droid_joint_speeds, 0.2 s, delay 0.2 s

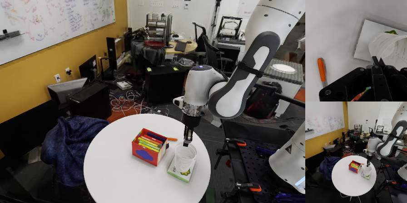R joints -40 15 30 -152 -5 163 -7, 411 -30 113, 0 12 -99, 0 99 12, 3. Camera 486 473 668, 13 -81 -57, -98 -19 4

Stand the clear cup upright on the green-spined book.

[-0.34, -0.33, 0.36, -0.05, 0.38, -0.25, -0.36, 0.50]
